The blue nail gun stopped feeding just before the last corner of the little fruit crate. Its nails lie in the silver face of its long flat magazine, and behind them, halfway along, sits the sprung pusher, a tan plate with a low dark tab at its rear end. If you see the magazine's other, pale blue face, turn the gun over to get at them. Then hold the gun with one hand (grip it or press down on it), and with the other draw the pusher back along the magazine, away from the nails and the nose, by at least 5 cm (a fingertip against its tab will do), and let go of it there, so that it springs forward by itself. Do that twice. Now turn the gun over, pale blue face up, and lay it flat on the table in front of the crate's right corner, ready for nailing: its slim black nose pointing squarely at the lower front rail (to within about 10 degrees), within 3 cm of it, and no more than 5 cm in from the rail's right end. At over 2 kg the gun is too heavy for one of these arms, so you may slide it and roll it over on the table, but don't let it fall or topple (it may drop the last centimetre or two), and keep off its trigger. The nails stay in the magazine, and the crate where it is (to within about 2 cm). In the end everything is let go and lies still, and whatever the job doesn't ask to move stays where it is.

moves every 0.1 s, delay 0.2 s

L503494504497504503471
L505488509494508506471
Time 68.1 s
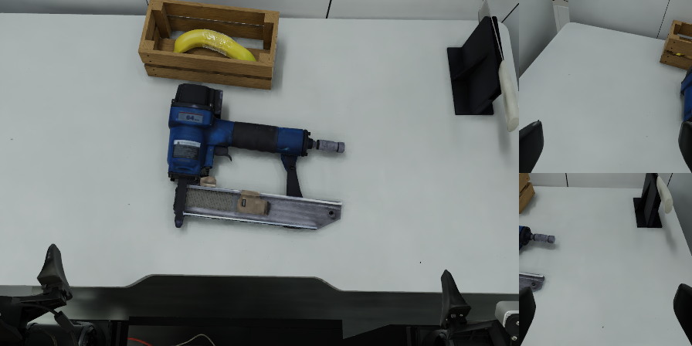C572 R577670264499550587600496503100 L416668270483549585597491524100

L511478519489515511485
L517470528486521514500
L525468540484527518500
L530469549483530520500
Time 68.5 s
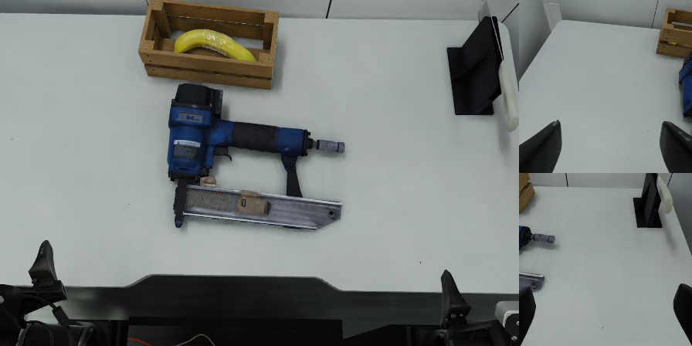C572 R577670264499550587600496503100 L418664273487556582599501515072

L539477557483533521500
L545482561483534521500
L550493561484532520500
L551500560486531520500
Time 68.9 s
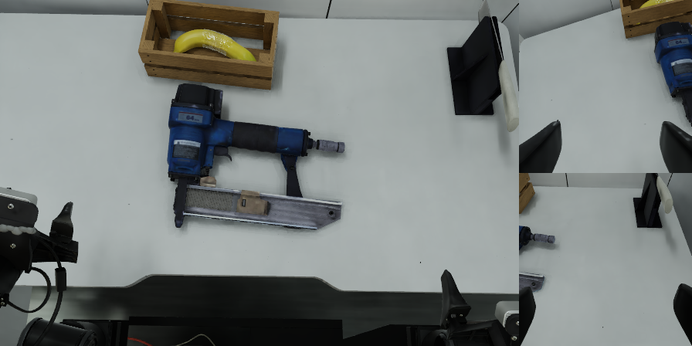C572 R577670264499550587600496503100 L428655289500570571595522478072

L554510556487530518500
L555517552488529517500
L558525547488528516500
L559529543489528515500
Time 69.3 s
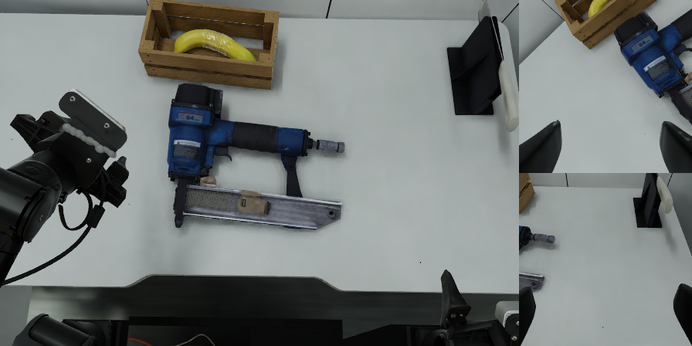C572 R577670264499550587600496503100 L446656310505583556574535442072

L560536537489527514500
L560541533489526513500
L559547526490524512500
L558550522490523511500
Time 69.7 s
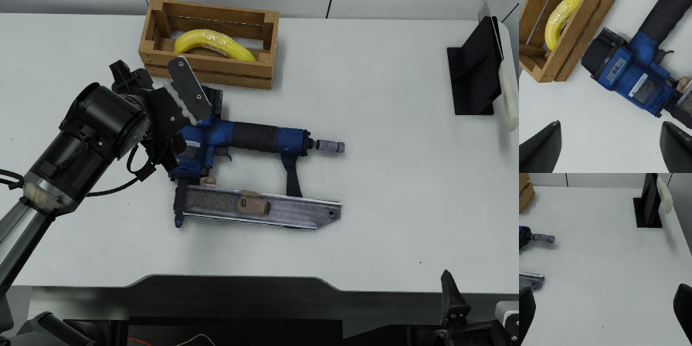C572 R577670264499550587600496503100 L465668325505590542544536418072

L555554516490523511500
L553557513491522510500
L546555507491520509500
L541551504492517508500
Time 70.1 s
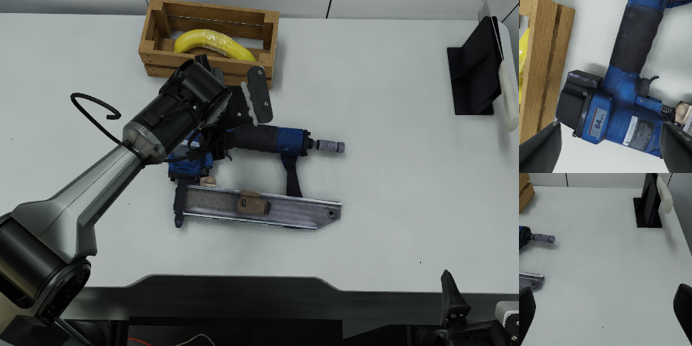C572 R577670264499550587600496503100 L484686333501595530515530406072

L532541501494513506500
L526534499495511505500
L518523499496507503500
L513515499497505502500
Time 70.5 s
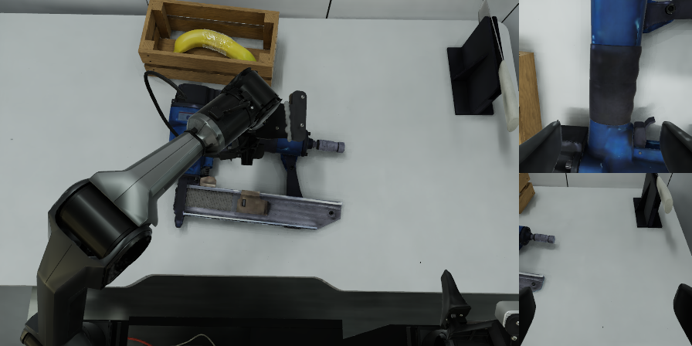C572 R577670264499550587600496503100 L496704334497597522495522403072

L508506498
L505501498
L504499498
L504499498
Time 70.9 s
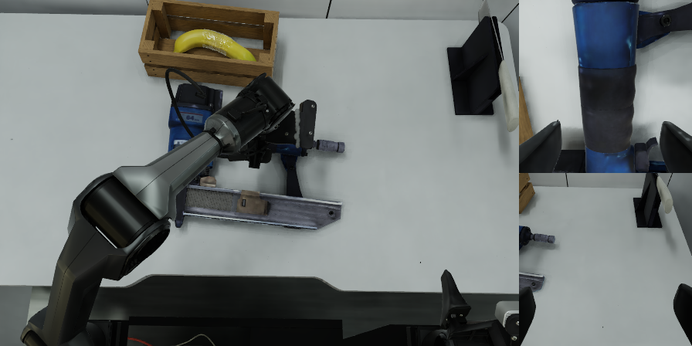C572 R577670264499550587600496503100 L499709335495598520489519403072

L503499498
L503499497
L503499498
L502499498
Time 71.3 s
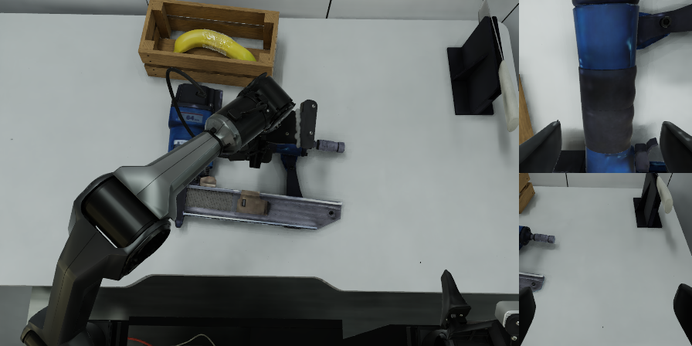C572 R577670264499550587600496503100 L499709335496598520489519403072

hold
hold
hold
hold
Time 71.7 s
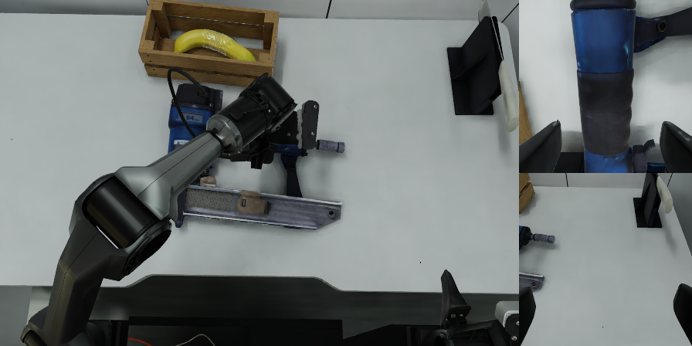C572 R577670264499550587600496503100 L500709334496598519489519402072

L502509502500499499500
L504517504500498499500
L504528507
L503536509501497499500
L502533510501497499500
L500529509
L499521507
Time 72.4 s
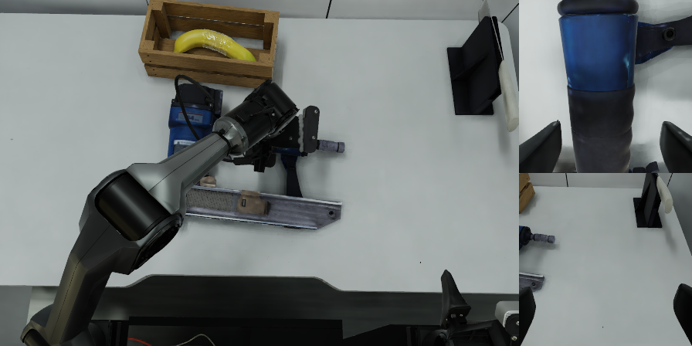C572 R577670264499550587600496503100 L501717335495598518490517402072

L498514507
L497508506
L497505505
L497503504
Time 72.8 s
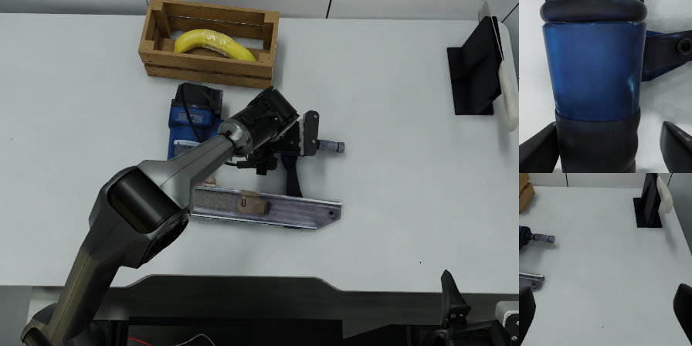C572 R577670264499550587600496503100 L502724335495598517490517402072

L497503504
L496503504
L497503503
L498502502
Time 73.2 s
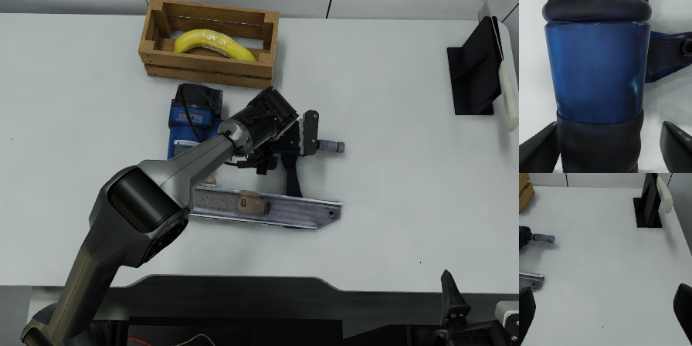C572 R577670264499550587600496503100 L502724336496598518491517402072

hold
hold
hold
L500500500500500500460
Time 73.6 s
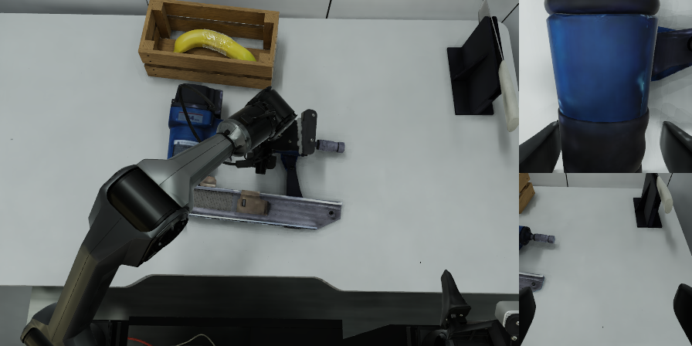C572 R577670264499550587600496503100 L501725337496598518491518402072

L500500500500500500460
L499500499500500500460
L499500498499500500460
L499501497499500500460
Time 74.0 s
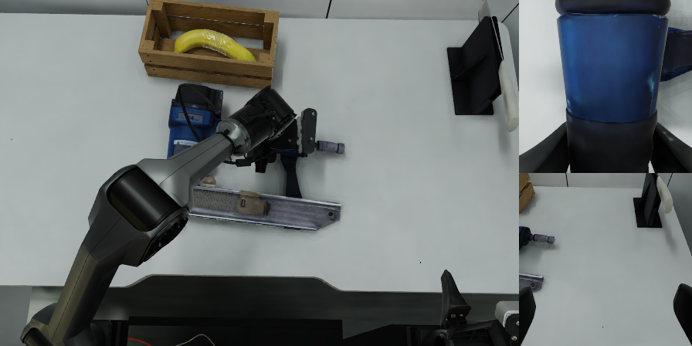C572 R577670264499550587600496503100 L501724337496598520491519402054

L499501497499500500460
L498497494499494500490
L496493489499488501490
L494491483500478500490
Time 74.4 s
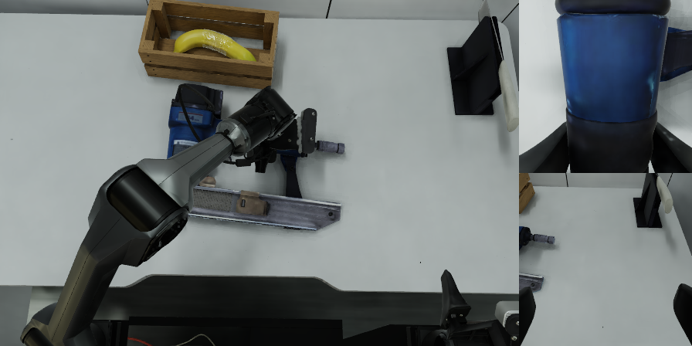C572 R577670264499550587600496503100 L501724337496598520491519402054

L492489477499470500490
L492489471499464499490
L493489469500461498490
L493489467500461498490
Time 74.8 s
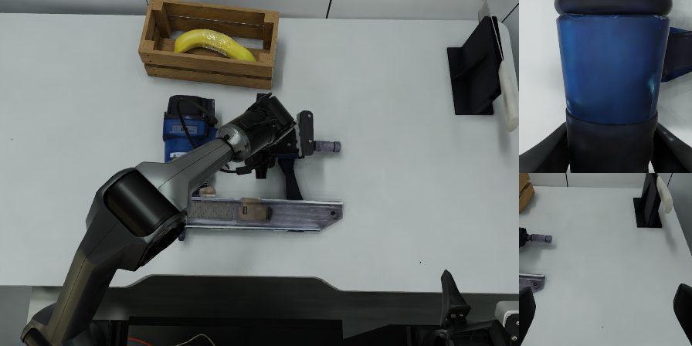C572 R577670264499550587600496503100 L499724334491598519505520402054

L494489468500461498490
L495488470501462498490
L495487472501462498490
L495487474502463497490
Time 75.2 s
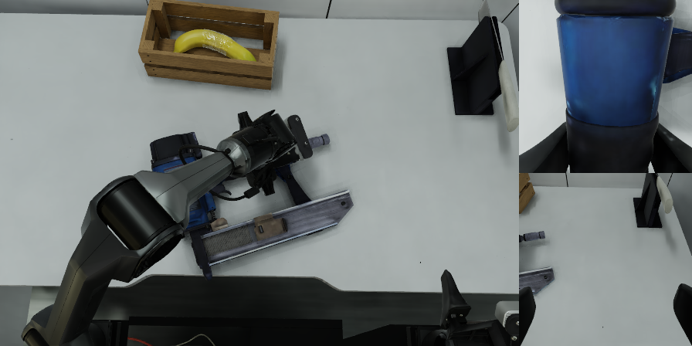C572 R577670264499550587600496503100 L495725324484598515538520410054

L496487474502463497490
L497487475502463497490
L498486476502463497490
L499486478501463497490
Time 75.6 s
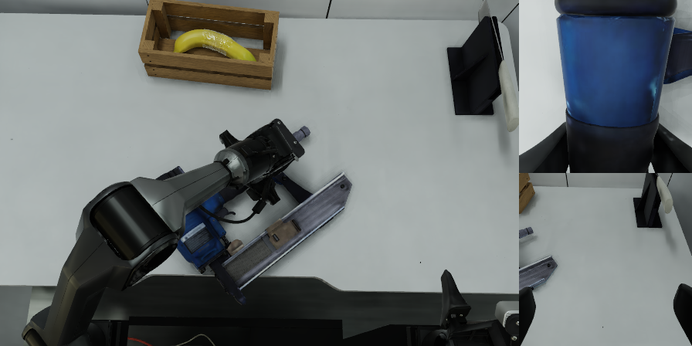C572 R577670264499550587600496503100 L490725317478597511565522428054

L499486479501463497490
L500485480502463497490
L501485481502463497490
L501485483502463496490
